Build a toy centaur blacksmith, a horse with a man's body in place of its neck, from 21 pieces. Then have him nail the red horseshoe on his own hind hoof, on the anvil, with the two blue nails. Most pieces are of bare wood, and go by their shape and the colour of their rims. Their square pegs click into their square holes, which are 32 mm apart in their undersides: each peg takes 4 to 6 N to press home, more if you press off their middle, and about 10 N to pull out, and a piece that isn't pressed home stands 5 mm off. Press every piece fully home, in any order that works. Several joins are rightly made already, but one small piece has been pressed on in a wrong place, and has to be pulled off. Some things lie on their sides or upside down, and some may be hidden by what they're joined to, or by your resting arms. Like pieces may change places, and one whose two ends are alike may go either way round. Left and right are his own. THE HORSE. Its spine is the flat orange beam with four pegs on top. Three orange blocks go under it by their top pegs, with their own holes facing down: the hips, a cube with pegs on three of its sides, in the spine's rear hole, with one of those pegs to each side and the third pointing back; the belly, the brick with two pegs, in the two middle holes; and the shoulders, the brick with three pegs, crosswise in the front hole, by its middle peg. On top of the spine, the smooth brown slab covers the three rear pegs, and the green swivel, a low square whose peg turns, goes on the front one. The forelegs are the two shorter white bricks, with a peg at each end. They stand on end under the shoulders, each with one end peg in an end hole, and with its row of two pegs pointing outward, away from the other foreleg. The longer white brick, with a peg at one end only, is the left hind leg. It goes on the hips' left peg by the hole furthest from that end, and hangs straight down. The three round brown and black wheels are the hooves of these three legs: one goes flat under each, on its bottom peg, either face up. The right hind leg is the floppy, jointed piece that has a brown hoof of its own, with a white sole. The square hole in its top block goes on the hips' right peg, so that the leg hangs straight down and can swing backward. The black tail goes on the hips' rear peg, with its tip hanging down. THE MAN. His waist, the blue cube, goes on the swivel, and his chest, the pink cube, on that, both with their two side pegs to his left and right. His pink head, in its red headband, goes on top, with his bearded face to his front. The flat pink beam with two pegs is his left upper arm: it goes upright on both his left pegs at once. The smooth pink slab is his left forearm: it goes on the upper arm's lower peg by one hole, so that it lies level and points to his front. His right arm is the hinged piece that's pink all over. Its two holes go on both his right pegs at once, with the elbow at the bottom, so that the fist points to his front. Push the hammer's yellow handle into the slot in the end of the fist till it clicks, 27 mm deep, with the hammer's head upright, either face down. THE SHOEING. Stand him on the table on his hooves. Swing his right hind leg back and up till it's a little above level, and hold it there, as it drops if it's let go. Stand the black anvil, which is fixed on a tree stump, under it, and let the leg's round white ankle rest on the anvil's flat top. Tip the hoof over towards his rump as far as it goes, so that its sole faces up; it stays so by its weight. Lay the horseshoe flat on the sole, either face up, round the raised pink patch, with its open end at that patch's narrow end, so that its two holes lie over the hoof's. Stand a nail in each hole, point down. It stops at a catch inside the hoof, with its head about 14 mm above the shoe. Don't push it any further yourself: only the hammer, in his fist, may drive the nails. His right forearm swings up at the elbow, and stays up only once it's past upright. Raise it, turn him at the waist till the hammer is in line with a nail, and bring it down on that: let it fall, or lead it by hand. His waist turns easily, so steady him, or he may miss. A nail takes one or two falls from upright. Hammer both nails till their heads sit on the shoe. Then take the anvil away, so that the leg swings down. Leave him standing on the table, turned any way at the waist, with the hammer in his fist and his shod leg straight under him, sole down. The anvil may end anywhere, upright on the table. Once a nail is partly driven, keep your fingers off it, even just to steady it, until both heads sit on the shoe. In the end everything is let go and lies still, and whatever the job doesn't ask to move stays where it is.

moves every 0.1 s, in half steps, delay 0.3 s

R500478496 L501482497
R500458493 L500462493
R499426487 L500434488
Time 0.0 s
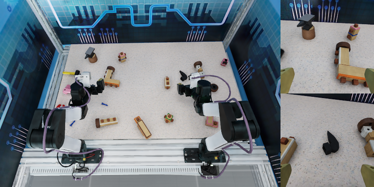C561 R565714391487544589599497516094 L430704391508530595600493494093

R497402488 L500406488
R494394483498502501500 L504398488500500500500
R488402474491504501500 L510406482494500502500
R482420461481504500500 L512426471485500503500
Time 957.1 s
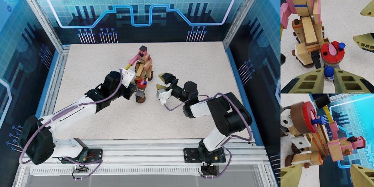C561 R516692380423505564512403523065 L490687370550555566580499440012

L529452545520504490500
L529452545520502490500
L527452547519502488500
L524454541519502488500
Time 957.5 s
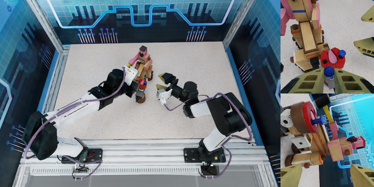C561 R516692380423505564512403523065 L493687373550555567580500439012

L521452536519502488500
L517452534517502489500
L516452532517502489500
L516452532517502489500
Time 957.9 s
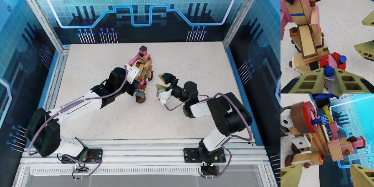C561 R516692380423505564512403523065 L495687375551554567579501439012

L515456531517502489500
L515456531517502489500
L515456531517502489500
L515456531517502489500
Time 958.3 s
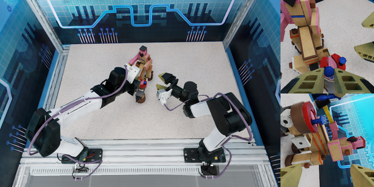C561 R516692380423505564512403523065 L495687375551554567579500439012

L515456531515502490500
L515460526515502490500
L512468519512504492500
L510476512510504494500
L509480511508502495500
L511480510508502495500
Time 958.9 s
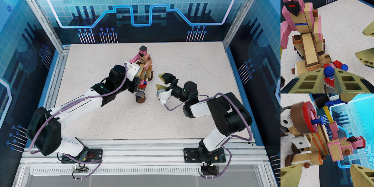C561 R516692380423505564512403523065 L495684378552551569580501440012

L508482509507502496500
L508482509507502496500
L508482509507502496500
L508482509507502496500
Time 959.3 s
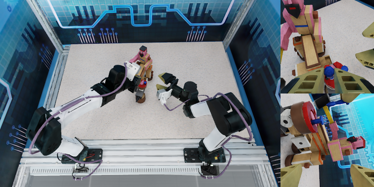C561 R516692380423505564512403523065 L496683378552550569580502439012

L508482509507502496500
L508484509506502494500
L507486507504502495500
L505492504
L504494502
L503496501
hold
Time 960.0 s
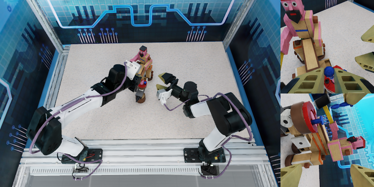C561 R516692380423505564512403523065 L496682379553548570579502439012

L501502502504500502500
L501508502509500506500
L498512501512500511500
L497520499513500513500
L491530501511496517500
L491540497509496518500
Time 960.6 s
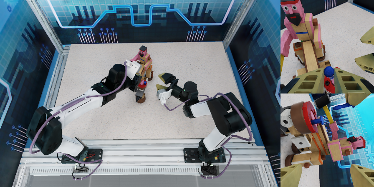C561 R516692380423505564512403523065 L497681379554546571579503438012

L491546494505496516500
L493548493503496512500
L493546493501496509500
L496544493500498507500
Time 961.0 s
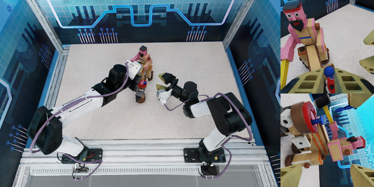C561 R516692380423505564512403523065 L497681380552543574578511439012

L495536492499498506500
L495532492499498506500
L495528492498498504500
L495530492496498505500
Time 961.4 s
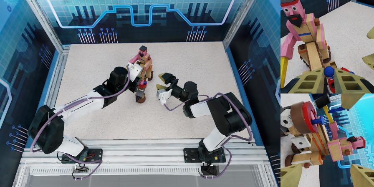C561 R516692380423505564512403523065 L496684381551543575578514439012

L494530490496496505500
L494532490494498506500
L494532490496496505500
L494532490496498505500
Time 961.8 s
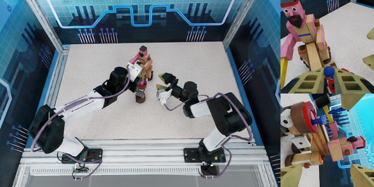C561 R516692380423505564512403523065 L496683381551542575578514439012

L494532490494498506500
L494532490495496508500
L494532490494498506500
L494532490494498506500
L494532490494498506500
L494532490494498506500
L494532490494498506500
L494530490496498505500
L496520493498498504500
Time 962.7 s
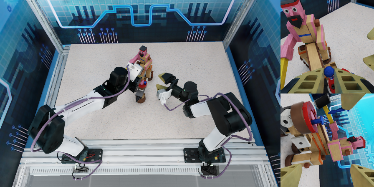C561 R516692380423505564512403523065 L496684381551542575578514439012

L498510497
hold
hold
L502506499
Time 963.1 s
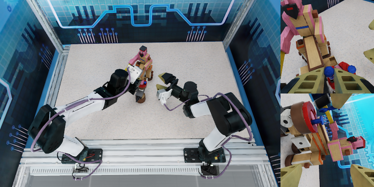C561 R516692380423505564512403523065 L496687380550545574578514439012

L501512497
L501518497
L502518499
L503516501499500498500
L503512501
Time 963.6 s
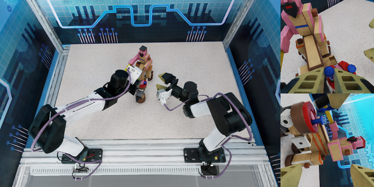C561 R516692380423505564512403523065 L496689379549545574578515439012

L503514501
L502516499
L502512499
L502506499
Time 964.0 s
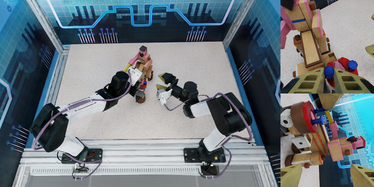C561 R516692380423505564512403523065 L496692379549546574578515439012

hold
hold
L502502499499500498526
L502504499499500498526
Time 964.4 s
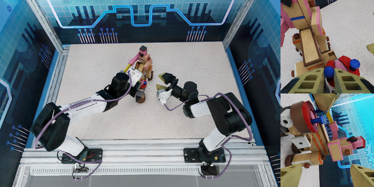C561 R516692380423505564512403523065 L496693379549546574578515439012

L502504499499502498514
hold
R502500503500494500500 L495480489
R504498507500488500500 L487456480
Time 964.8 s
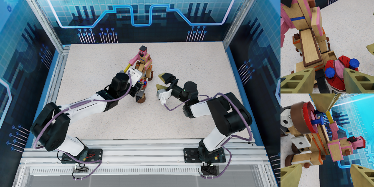C561 R516692380423505564512403523065 L496693379549545574578515439037

R505498511503480501500 L470444460
R504496517503476501500 L456432443
R500496512503476501500 L456442443
R498494508504470500500 L437484457498498494500
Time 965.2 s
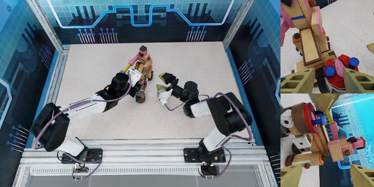C561 R517692380422505562512403523065 L495692379549545574578515439037

R498496508504468500500 L422520474497498492500
R500498512503468498500 L420532482496498491500
R503502508502466499500 L424506508508498479500
R504504507502462499500 L439480523518502469500
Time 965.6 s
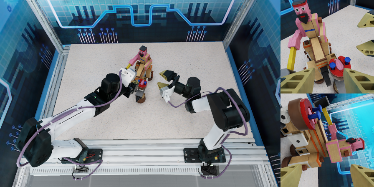C561 R518691383416504555511403523065 L488682372551540576579514440037

R503508505499464498500 L452474526521504470500
R504510502499466498500 L464470525520508473500
R502510499496468498500 L478466521520510473500
R504512500496472498500 L480474520518510476500
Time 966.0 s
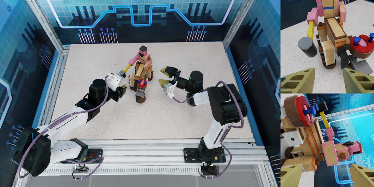C561 R519690386410501543509403521065 L473691374547539579584509446037

R504512500494478499500 L487484513514510481500
R504514500494482499500 L501482513511510484500
R504514500494484499500 L513480513509508487500
R505514504494486499500 L516482514506506491500
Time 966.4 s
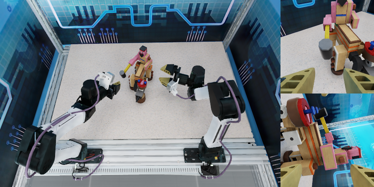C561 R520689387405500531506402520065 L466690378550528582585505447037

R507514503494488499500 L514482515505504492500
R508514505493490497500 L514480517505504492500
R508514505493490497500 L513476520506504491500
R506514506493490497500 L514472522506504491500
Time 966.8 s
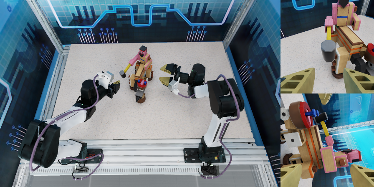C561 R520689387403500524505402520065 L466691380552525582584503446037

R505516504492492498500 L514464517509504492500
R506518501492494498500 L511458514509504492500
R506516501492496498500 L509458511509504492500
R507514503493498500500 L511460510507504493500
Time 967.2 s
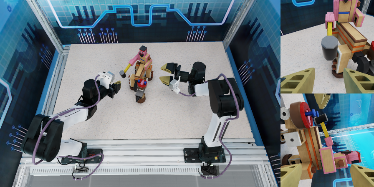C561 R520689387402500521504402520065 L467694382552527581584502446037

R507514503493498500500 L508462509507504493500
R507514503493498500500 L510462508507504493500
R507512503493498500500 L510464508507504493500
R507512503494498499500 L510464508507504493500
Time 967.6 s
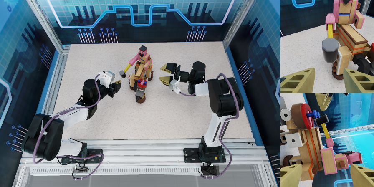C561 R520689387402500520504402520065 L467693382552526582584502446037

R507512503494498499500 L510464508507504493500
R507512503494498499500 L510466508507504493500
R507512503494498499500 L510466508506504494500
R507512503494498499500 L509470506506504494500
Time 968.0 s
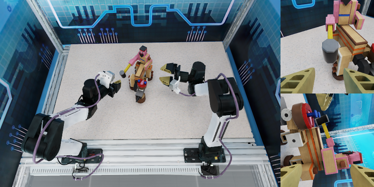C561 R520689387402500520504402520065 L467693383552525582584502446037

R505512504494498499500 L508476505504504495500
R502508503 L507478503504504495500
R500504500 L507480503504504495500
L507480503504504495500
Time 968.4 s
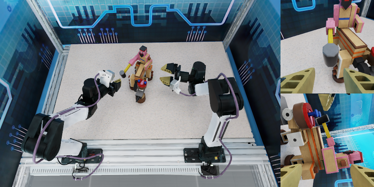C561 R520690387402501519503402521065 L467691383552524582584502446037

L507480503502504496500
L507482503
L507482503
L507482503
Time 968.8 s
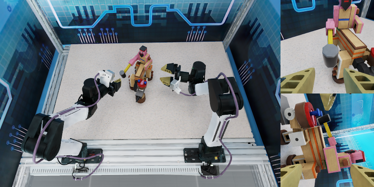C561 R521691388402501519503403522065 L467691383552523582584502446037

L507482503
L507482503
L504486502
L502494499
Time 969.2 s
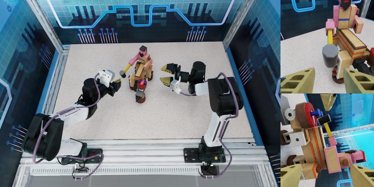C561 R521691388402501519503403523065 L467691383552523582584502446037

hold
hold
hold
L500510500504500495510
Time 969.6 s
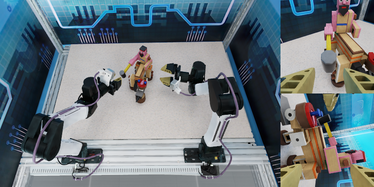C561 R521691388402501519503403523065 L468689384554521582583502444037

L504516502511500491510
L509520511512500492506
L513522513507500496500
L515510516505500497500
L517500520508500497500
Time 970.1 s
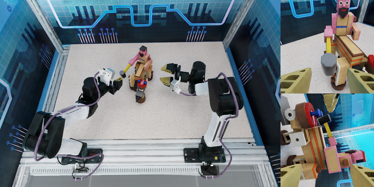C561 R521691388402501519503403523065 L469689385555518582583501444047

L514494517508498497500
L510490520508498497500
L510490520506496498500
L510494522506496498500
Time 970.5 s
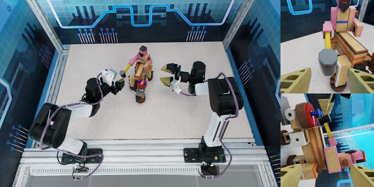C561 R521691388402501519503403523065 L471693387556518581582500443048

L510498520
L507500519
L509500521504496500500
L507498519504494500500
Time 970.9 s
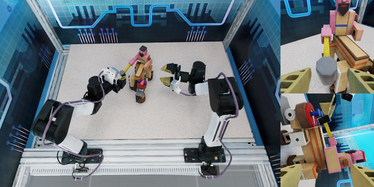C561 R521691388402501519503403523065 L473692389557516581582501442048

L503498515504494500500
L499498510504494500500
L497498509504494500500
L497498509504494500500
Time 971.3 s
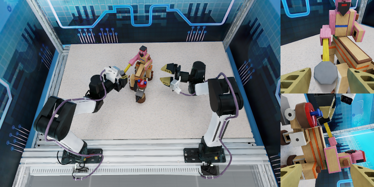C561 R521691388402501519503403523065 L475693391557516580581501442048

L495498508504494500500
L495498508503494501500
L495498508503494501500
L495498508503494501500
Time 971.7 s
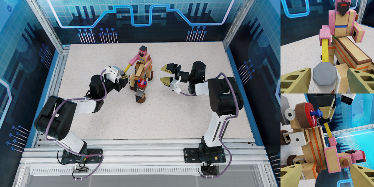C561 R521691388402501519503403523065 L476693391557516580581501442048

L495500508503494501500
L495500508503494501500
L495500508503494501500
L495500508503494501500
L495500508503494501500
L497500507502494499500
L498500504
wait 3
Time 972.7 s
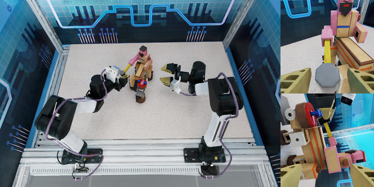C561 R521691388402501519503403523065 L475693392556516581582501443048

hold
hold
L500500500500500500495
L500502500500500500495
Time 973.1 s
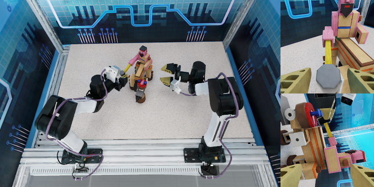C561 R521691388402501519503403523065 L475692392555515582583501444048

L500502500500500500492
L500502500500500500492
L500502500500500500492
L500502500500500500492
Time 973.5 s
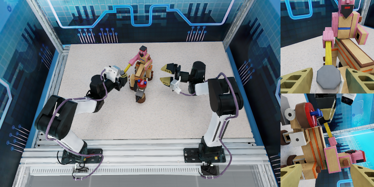C561 R521691388402501519503403523065 L475692393555515582583501444042

L501502497498500501492
L501502497498500501492
L499502498498500501492
L499502498498500501492
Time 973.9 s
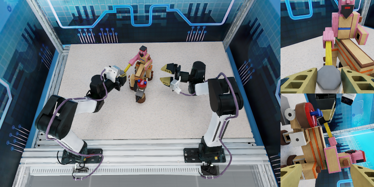C561 R521691388402501519503403523065 L475692393555514582583501444030

L499502498498500501495
L499502498498500501495
L499502498498500501506
hold
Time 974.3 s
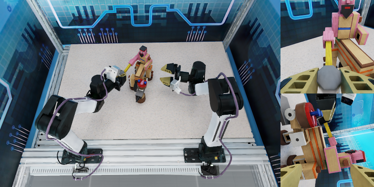C561 R521691388402501519503403523065 L475692393555514582583501444026

hold
hold
L501494497495500503500
L501488497493500507500
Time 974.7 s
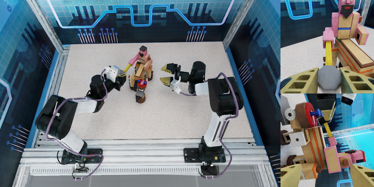C561 R521691388402501519503403523065 L475692393555514582583501444026

L502482496489498509500
L505478492488496510500
L506476491488494510500
L508472490488492510500
L508470490489490509500
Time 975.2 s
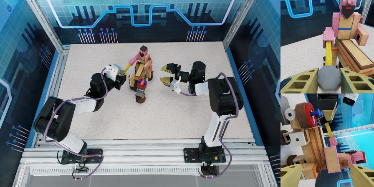C561 R521691388402501519503403523065 L475691393554518582584501445026

L510468489489488509500
L513466487490484506500
L515464486489482505500
L516464485489480505500
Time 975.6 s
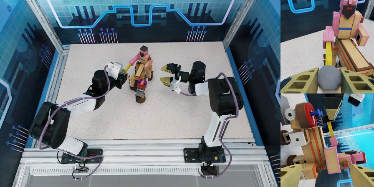C561 R521691388402501519503403523065 L476689392549527583586502449026

L518462484488478503500
L520462483488476503500
L520462483488474500500
L516466485490476499500
